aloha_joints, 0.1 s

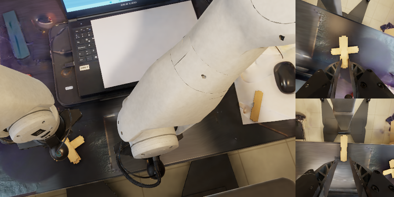R joints -154 98 128 -118 20 10 30, 221 9 52, 0 0 -100, 0 100 0, 35. L joints 149 73 -97 -116 -7 -3 -15, 301 211 41, 0 0 -100, -31 95 0, 20. Camera 102 39 817, 31 -7 -95, -23 -97 0
[2.596, 1.269, -1.687, -2.031, -0.117, -0.049, -0.254, 0.24, -2.688, 1.703, 2.233, -2.058, 0.346, 0.171, 0.521, 0.43]

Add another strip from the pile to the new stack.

[2.578, 1.266, -1.684, -2.042, -0.124, -0.057, -0.260, 0.16, -2.688, 1.701, 2.233, -2.060, 0.346, 0.171, 0.522, 0.44]
